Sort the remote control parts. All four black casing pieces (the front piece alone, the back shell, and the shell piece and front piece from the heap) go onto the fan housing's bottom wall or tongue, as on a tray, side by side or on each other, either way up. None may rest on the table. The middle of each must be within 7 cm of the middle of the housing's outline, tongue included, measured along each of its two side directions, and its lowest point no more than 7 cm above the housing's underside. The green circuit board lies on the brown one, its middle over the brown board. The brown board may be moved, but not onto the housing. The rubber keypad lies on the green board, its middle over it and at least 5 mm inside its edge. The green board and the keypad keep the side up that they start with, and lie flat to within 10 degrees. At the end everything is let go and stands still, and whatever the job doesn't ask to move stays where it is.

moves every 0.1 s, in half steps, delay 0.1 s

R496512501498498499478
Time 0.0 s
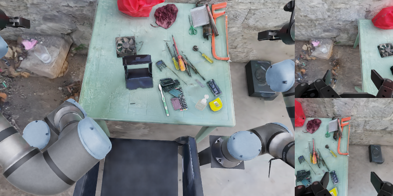C568 R620669385501587549600500499088 L377668395500586551600501498087

R492526500496496501478
R481564501490490499478
R469598500484484500490
R456646500475478499492
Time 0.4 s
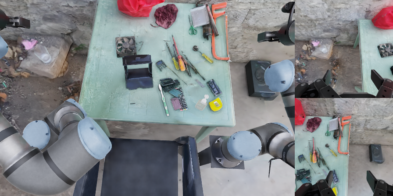C568 R619674385500588547600499502065 L377668395500586551600501498087

R444682499469474498500
R438708500466470497500
R432724500464468496500
R430734497462468496500
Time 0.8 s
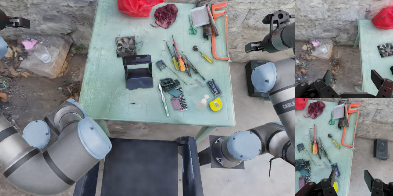C568 R614692386497593537599499511066 L377668395500586551600501498087

R430738497462468494500
R430740497463468492500
R430740497463468492500
R433732496463468490500
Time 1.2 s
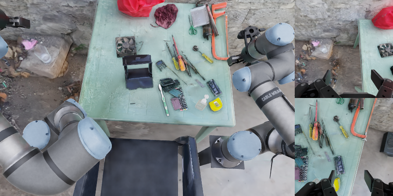C568 R605720386495598522597499524066 L377668395500586551600501498087

R435726495465468490500
R443694495470472490500
R452666495474476491500
R466618495481482493500
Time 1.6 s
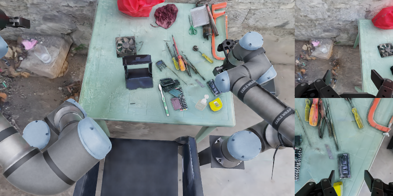C568 R598747386498600507593500536066 L377668395500586551600501498087

R478578496486488496500
R486546496492492498500
R492524498496496499500
R494512498
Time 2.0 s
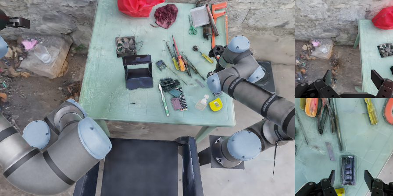C568 R594758386500600500591500542066 L377668395500586551600501498087

R496506499
hold
hold
hold
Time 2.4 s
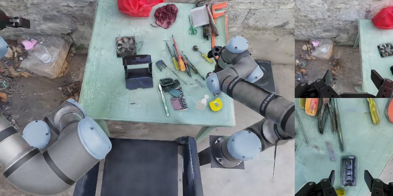C568 R594760385500600500590500543066 L377668395500586551600501498087

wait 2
R501512502500496500500
R501524502500494500500
R501552502500494500500
R502574501
R502582501
R502584501
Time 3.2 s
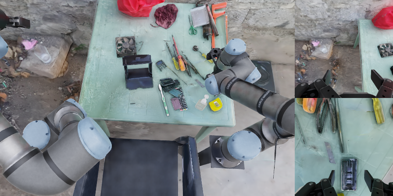C568 R594765386500600500589500545066 L377668395500586551600501498087

R502568501
R502554501
R502534501
R502520501
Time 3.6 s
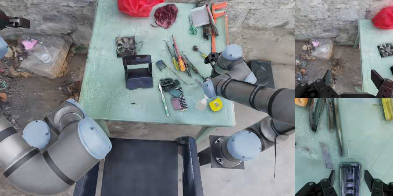C568 R594773386500600500589500545066 L377668395500586551600501498087

R502510501
R502506501
R502502499500498500466
R502502499500500500466
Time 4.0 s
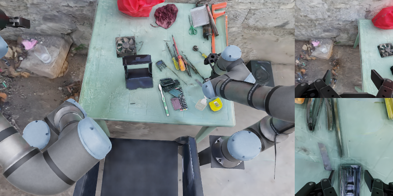C568 R594775386500600500589500545066 L377668395500586551600501498087

R501500498500500500466
hold
R500498500500500500480
R500496500500500500489
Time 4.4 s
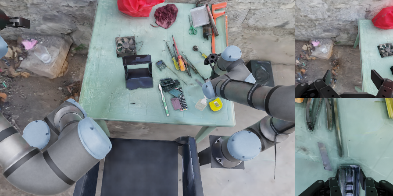C568 R594776386500600500589500545043 L377668395500586551600501498087

R500486500500500500489
R500474500500500500489
R500448500
R499422502
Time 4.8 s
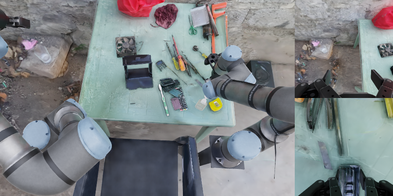C568 R594774385500600500589500545043 L377668395500586551600501498087

R499420502
R499426502
R499446502
R499466502
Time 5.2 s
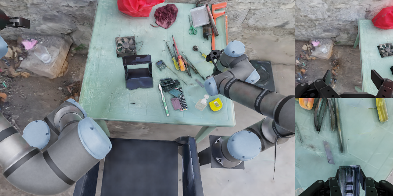C568 R594766385500600500589500545043 L377668395500586551600501498087

R498480501
R497490503
R497494503
R497496503
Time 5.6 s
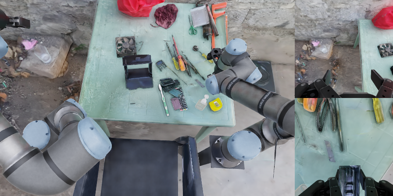C568 R594763385500600500589500545043 L377668395500586551600501498087

hold
hold
hold
hold
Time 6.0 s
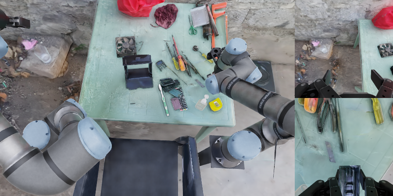C568 R594762385500600500589500545043 L377668395500586551600501498087

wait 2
R492502498500510500490
R480502497500520500490
R450504494498550499490
R424504491498578499490
R385506487496610501490
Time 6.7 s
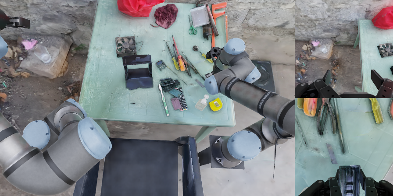C568 R590762385500600500594500534043 L377668395500586551600501498087

R355506485496634501490
R333506481496652501490
R319506479496662501490
R305506478496672501490
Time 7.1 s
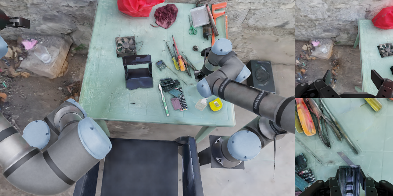C568 R577763384499600498599500490043 L377668395500586551600501498087

R295506477495682503490
R283508476495690503490
R273508473495700505490
R263508472496708505490
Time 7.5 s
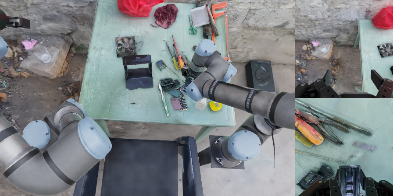C568 R556763382498600498574500433043 L377668395500586551600501498087

R253508472496716507490
R244510473498724508490
R234510473498732508490
R233510476500740508490
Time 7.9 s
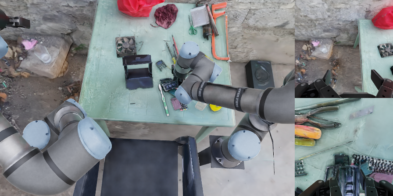C568 R540764381496600499533500405043 L377668395500586551600501498087

R232510480502748509490
R252510490504756507490
R271510497504762507490
R304514512506756508490
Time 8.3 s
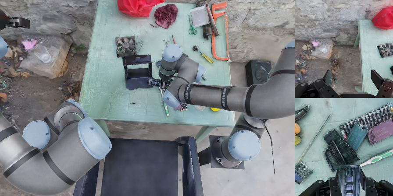C568 R521764379495600502475500403043 L377668395500586551600501498087

R334518529507748506490
R367530530507718506490
R396540530507688506490
R420546526505652504490
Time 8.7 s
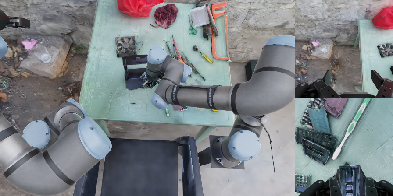C568 R507765380496600506422501437043 L377668395500586551600501498087

R443550520505614504490
R463544515504576501490
R481536509504542501490
R492524506502520501490
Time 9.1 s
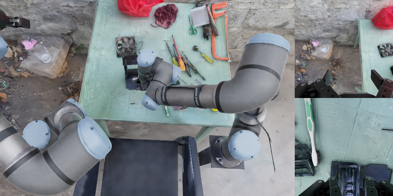C568 R499770383499600509401500483043 L377668395500586551600501498087

R496516505502510501490
R501510504502504501514
R501508502501502498512
R503506503501500498512
